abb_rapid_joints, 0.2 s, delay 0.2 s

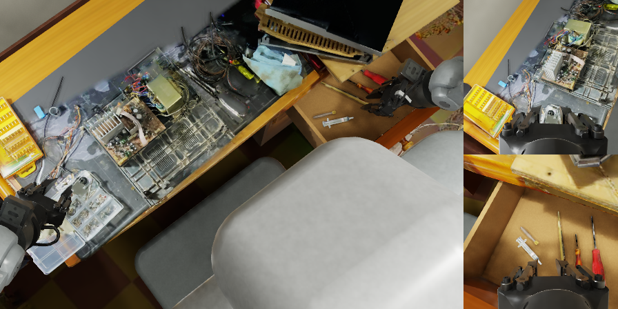R joints -4 -4 -102 97 68 5 -6, 188 -468 -60, 31 21 -93, 41 -91 -7, 31. L joints 106 33 -44 -123 -74 19 3, 399 197 202, 34 -39 -86, -87 -47 -13, 31. Camera 97 18 1266, 14 -11 -98, -61 -80 0
T_ROB_R: MoveAbsJ [-3.7,-3.7,-101.7,96.8,67.9,5.2,-6.0], vmax, fine, tool0;
T_ROB_R: g_MoveTo 31.4;
T_ROB_L: MoveAbsJ [105.7,33.3,-44.0,-122.7,-74.4,18.7,3.2], vmax, fine, tool0;
T_ROB_L: g_MoveTo 31.3;

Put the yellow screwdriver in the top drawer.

T_ROB_R: MoveAbsJ [15.7,-25.7,-104.3,120.0,55.9,-7.3,-12.9], vmax, fine, tool0;
T_ROB_R: g_MoveTo 31.5;
T_ROB_L: g_MoveTo 31.7;
